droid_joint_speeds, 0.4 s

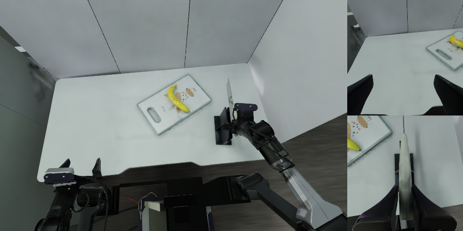R joints 20 58 -45 -15 59 31, 226 -278 207, 44 -6 -89, -11 -99 1, 19. L joints -5 1 -29 7 61 1, 112 310 252, 87 4 -48, -1 -100 -10, 99. Camera -12 -14 895, 40 -2 -92, -7 -100 -1

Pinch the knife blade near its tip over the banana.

[-0.05, 0.04, -0.02, 0.04, -0.04, -0.12, 1.00, -0.02, 0.07, -0.03, -0.02, -0.01, 0.05, 0.00]
